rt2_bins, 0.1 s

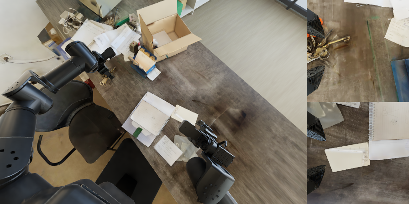R 420 -151 159, 35 19 -92, 94 -10 34, 50. L 489 511 19, 25 5 -97, -34 -93 -14, 57. Camera 251 -11 813, 26 17 -95, 53 -85 0

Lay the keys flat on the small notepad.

0 128 128 128 128 128 128 121 128 127 129 127 128 127 182
